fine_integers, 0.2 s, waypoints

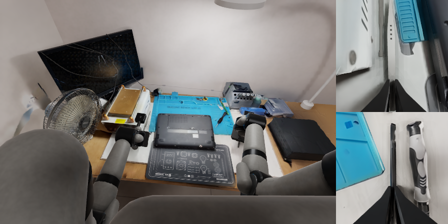R 544 -294 16, 38 -17 -91, -38 -92 2, 5. L 537 186 21, 55 -11 -83, -19 -98 0, 6. Base. Camera 65 59 690, 70 0 -72, 0 -100 0
54444,-29440,1591,29208,-5704,6255,461,53696,18600,2139,29403,-2893,8937,638,0,0,0

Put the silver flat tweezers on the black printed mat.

53897,-28306,5206,29238,-5588,6489,0,53102,17755,5640,29213,-2963,8886,0,-18,-5,-5
